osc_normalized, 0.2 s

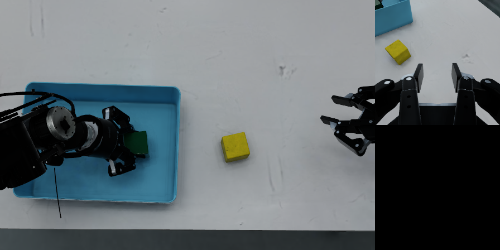R 396 -235 172, 41 65 -64, 85 -53 0, 43. L 360 145 47, 6 -49 -87, 99 12 0, 48. Camera 144 42 1056, 25 0 -97, -1 -100 0

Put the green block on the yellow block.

[0.000, 0.000, 0.000, 0.000, 0.000, 0.000, 0.00, -0.005, -0.024, 0.274, 0.001, 0.006, 0.008, 0.87]
